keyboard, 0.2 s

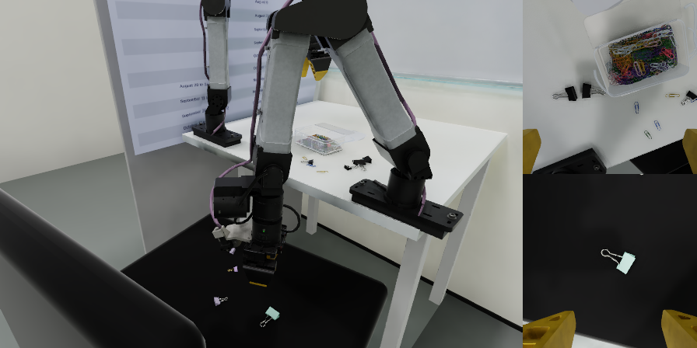R 6 456 491, -4 100 0, 25 1 97, 57. L 145 123 947, 10 100 0, 30 -3 -95, 94. Camera 330, 0 43 90, 100 0 0

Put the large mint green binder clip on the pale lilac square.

R> d1 f5 w1 q8
